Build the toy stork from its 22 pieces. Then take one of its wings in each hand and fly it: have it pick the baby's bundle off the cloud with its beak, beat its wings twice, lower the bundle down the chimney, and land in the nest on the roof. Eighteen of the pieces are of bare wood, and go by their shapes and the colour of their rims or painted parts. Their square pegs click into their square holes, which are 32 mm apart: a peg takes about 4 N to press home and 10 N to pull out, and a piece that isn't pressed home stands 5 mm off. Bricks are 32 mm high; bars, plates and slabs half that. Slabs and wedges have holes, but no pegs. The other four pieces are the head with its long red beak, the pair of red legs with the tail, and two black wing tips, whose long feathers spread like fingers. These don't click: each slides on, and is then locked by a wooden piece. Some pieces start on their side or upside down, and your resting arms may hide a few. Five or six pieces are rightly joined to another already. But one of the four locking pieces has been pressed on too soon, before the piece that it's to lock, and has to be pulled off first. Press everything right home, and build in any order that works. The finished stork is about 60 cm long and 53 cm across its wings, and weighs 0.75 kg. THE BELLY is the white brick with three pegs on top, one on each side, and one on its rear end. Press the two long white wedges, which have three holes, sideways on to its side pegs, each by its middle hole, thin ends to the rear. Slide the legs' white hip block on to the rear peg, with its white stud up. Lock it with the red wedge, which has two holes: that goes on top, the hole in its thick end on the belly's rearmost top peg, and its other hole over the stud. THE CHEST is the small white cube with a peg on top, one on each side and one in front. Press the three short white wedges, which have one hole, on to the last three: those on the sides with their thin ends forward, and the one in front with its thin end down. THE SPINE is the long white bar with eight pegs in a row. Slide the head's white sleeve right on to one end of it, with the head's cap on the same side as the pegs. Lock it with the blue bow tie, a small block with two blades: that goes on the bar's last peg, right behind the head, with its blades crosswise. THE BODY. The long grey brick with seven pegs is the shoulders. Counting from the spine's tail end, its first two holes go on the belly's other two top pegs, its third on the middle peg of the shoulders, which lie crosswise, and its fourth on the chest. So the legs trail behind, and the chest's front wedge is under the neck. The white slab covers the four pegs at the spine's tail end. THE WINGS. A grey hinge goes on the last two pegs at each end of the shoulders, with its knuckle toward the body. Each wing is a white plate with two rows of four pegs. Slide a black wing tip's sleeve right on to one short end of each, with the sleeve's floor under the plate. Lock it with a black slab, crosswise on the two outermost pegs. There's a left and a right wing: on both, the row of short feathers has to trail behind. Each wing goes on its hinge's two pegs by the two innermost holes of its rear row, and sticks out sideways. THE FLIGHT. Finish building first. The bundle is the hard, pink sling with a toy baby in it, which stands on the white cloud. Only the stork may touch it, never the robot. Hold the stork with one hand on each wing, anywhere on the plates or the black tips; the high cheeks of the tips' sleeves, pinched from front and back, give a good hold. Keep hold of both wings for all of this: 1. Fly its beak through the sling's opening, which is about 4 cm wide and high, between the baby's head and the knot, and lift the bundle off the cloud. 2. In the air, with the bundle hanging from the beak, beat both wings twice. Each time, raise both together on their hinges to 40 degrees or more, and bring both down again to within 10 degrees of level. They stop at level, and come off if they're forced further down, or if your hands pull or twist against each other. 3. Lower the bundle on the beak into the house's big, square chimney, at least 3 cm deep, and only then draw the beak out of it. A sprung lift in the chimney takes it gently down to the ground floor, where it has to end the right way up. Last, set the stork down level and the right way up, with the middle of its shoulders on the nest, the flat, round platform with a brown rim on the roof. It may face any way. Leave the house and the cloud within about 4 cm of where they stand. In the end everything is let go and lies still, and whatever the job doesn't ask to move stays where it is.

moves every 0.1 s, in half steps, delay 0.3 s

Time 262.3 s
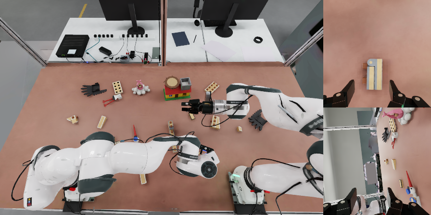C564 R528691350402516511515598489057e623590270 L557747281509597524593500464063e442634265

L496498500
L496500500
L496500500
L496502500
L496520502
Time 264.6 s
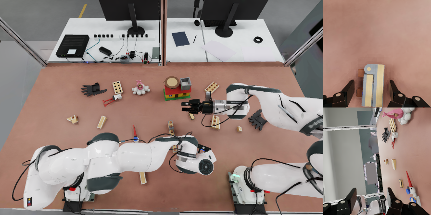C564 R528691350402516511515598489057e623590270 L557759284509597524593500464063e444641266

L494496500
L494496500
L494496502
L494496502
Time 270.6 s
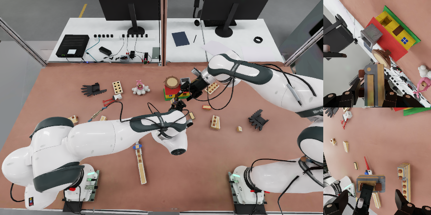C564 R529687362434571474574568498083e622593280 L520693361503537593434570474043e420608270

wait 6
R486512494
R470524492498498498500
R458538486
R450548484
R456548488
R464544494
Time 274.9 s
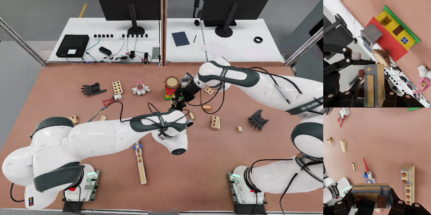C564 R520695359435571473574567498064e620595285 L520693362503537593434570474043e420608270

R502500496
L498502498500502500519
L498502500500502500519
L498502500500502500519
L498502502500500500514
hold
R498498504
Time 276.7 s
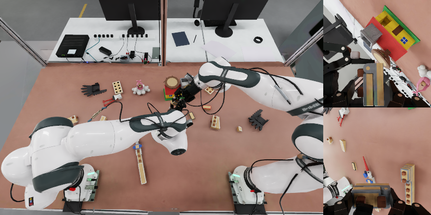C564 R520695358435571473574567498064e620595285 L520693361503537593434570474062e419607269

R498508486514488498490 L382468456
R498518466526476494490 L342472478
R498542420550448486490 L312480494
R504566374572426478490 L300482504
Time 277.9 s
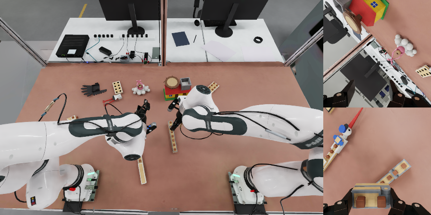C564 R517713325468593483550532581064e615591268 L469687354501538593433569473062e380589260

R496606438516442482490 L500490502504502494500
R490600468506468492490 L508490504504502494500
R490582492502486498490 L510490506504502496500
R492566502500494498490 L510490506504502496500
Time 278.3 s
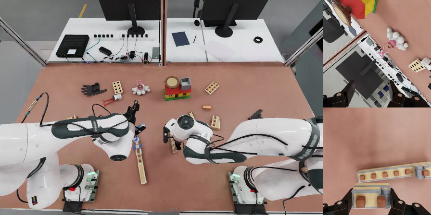C564 R522731302497600498494502600064e611592268 L454689354501539592433569472062e369588257

R490540504 L508492506
R484520500 L506494504
R482506500 L504496504
R484502500506498502490 L502496504
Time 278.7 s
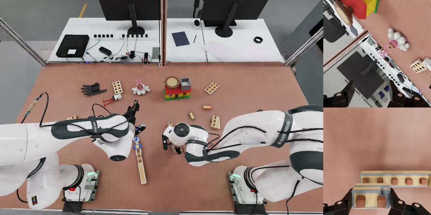C564 R523743300500600498485502599064e606596277 L455689354503538593433570473062e369588257

R488502500506498502490 L502496504
R490504500506498500490 L502496504
R492504500 L502498504
R494504498
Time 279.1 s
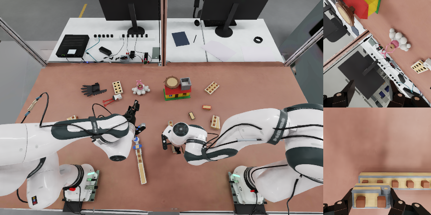C564 R522744300500600497485503599064e605597279 L455688354503537593434570474062e369588257

R496504500
R498504502
R498504502
hold
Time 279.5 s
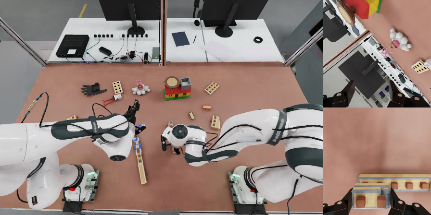C564 R521744299500600500484500599064e604597279 L456688354503537593434571474062e369588257

hold
hold
hold
hold
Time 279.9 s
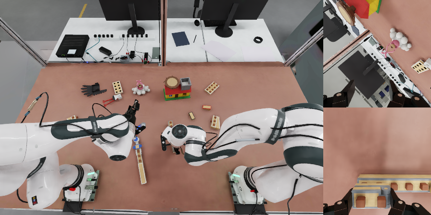C564 R521744300500600500484501599064e604598279 L455688354503537593434571474062e369588257

R500502498500502502490
R498506496
R500508496
R502510494
R504508496
R504506496
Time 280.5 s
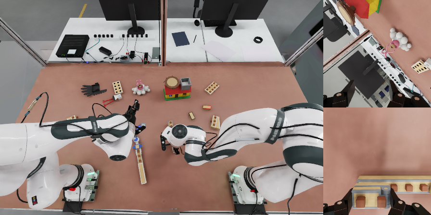C564 R520745300499600500485500599064e604598280 L455688354503537593434571474062e369588257

R504504498
R504502498
R504502498
R504502498
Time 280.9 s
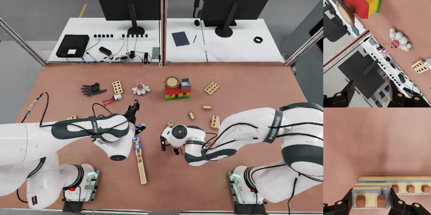C564 R520745299499600499485501599064e603598280 L455688354503537593434570474062e369588257

R504502498
R504502500
R504502500
hold
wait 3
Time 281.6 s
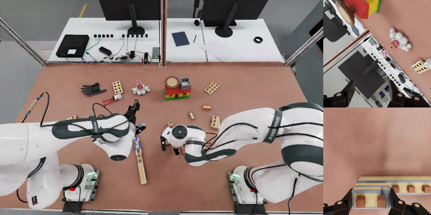C564 R520746299499600499485501599064e603598280 L456688354503537593434570474062e370588257

R500500500
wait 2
R500502500
hold
R500504500
hold
R500504498
R500506498
R498510498
R498514500
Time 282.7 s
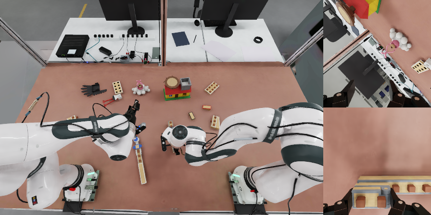C564 R521746299499600500485500599064e603598281 L456688354503537593434570474062e370588257

R500512500
R500508500
R498504500
hold
hold
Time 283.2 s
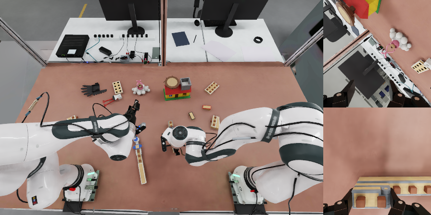C564 R521748299499600500485500599064e602599281 L456688354503537593434570474062e370588257

R506518494496500498490
R514536488494500496490
R520546482492500496490
R526556476488500494490
R526552476488500494490
R526548476490500492490
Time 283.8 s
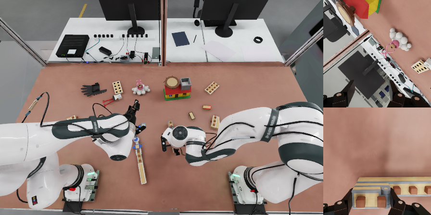C564 R521748299499600500485500599064e602599282 L456688354503537593434570474062e370588257

R526548476490500492490
R526548476490500492490
R526548476488500492490
R514526486494500496490
R502504498498500498490
R502504498
R502504498
R502504498
R502504498
R502504498
R502504498
R502504498
R502504498
R502504498
R502504498
R502504498
R502504498
R502504498
R502504498498500498519
R502504498498500498519
R502504498498500498519
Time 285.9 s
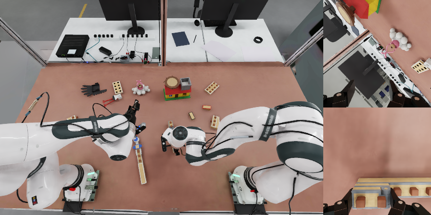C564 R521749299499600500485500599064e602600282 L456688354503537593434570474062e370588257

R500502498498500500513
R498498502
R496492506
R496490508
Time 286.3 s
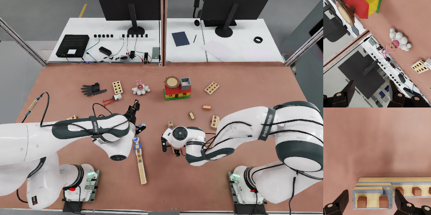C564 R522750298500600499485501599082e601600283 L456688354503537593434570474062e370588257

R498492506
R500494504
R504494502
R504496502
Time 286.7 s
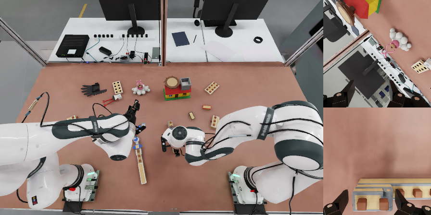C564 R521751298500600498485502599082e601600284 L456688354503537593434570474062e370588257

R504480502 L476506498494500502500
R502466502502500502500 L454514496490500504500
R504438502 L404530492478502510500
R508416498 L360546484468502512500
R542414504 L326556478462504514500
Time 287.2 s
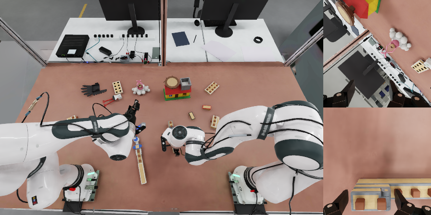C564 R521750299499600498486502599082e602600283 L455688355502537593433570474062e368588257

R574420512504500498500 L310558470460504512500
R626446526506504496500 L310558466460506512490
R664468540506506496500 L316560466460506510490
R684486558506508496485 L322564478460508510489
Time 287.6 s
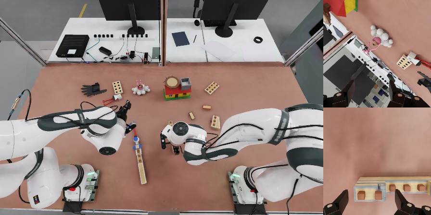C564 R519742300497600497486503599082e605597279 L440695356499548588428561466062e361588255

R684494574508508496485 L328568488462508508500
R674498592508508498470 L332570500462508508500
R662502600508510500484 L334574508462508510500
R656506600506510502484 L336576508462508510500
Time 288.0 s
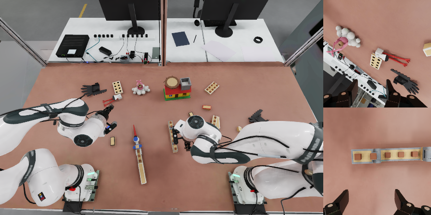C564 R540736306499600496488504599075e614590263 L408706354495567574423544454052e343592244

R652510596504508502500 L334580508462508510500
R656512586502508502500 L332586504462506512500
R660512578502508502500 L328588500460506512500
R666512566502506502500 L330592488458506510500
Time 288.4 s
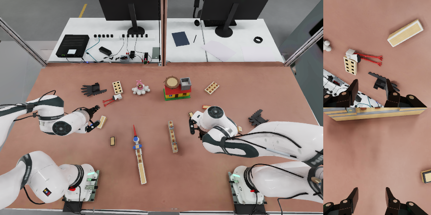C564 R563736320501600499492501600052e619589256 L385714355494579561419532451051e340594239

R670512556504506500500 L330594480458506510500
R674514540504506500500 L334596468460506510500e558486632
R678516530504504498500 L340598460462506510500
R682518514504504498500 L370584462470504508500
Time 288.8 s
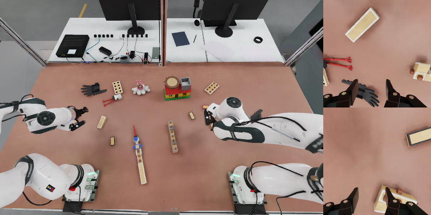C564 R590738334499600498498502600051e623588260 L357726353492589544415516450051e346591248

R684520502504504496500 L396570468476504508500
R678524486504504496500 L436548482484502506500
R674528474 L472530492492500506500
R638528470502502496500 L492516496
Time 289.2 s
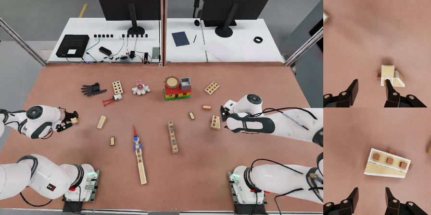C564 R616741340498600499502501600051e627588262 L334738347490596527412505452051e352590261

R606528472 L496508500
R560522480 L494504500500494500500
R528518490 L496504502502494500500
R510514494 L496504500500494500500
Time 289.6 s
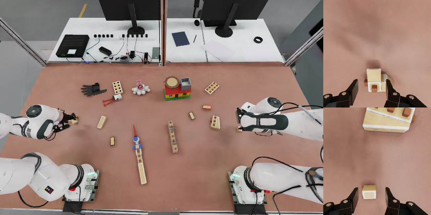C564 R641743337499600500506500600051e632588263 L329743345488597522411500455051e355590269

R506512496 L498504500
R506510496 L498504498
R506510496
R506510496
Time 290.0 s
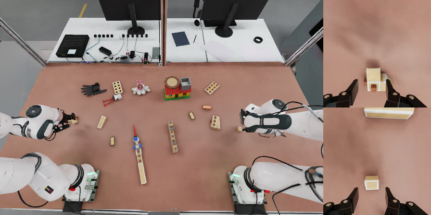C564 R646745335499600500506500600051e633588264 L329743345488597523411500454051e356590269

R504508496
R504504498
hold
hold
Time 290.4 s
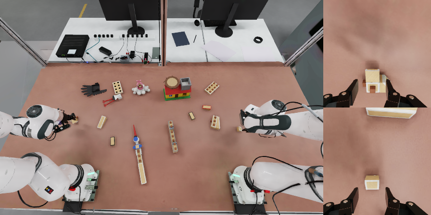C564 R646745335500600500504500600051e633588264 L328743345488597522412500452051e356590270

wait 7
R498518502 L502508508
R498518502 L498518506
R498540498500498500500 L500540506
R498558496 L498562498498506502500
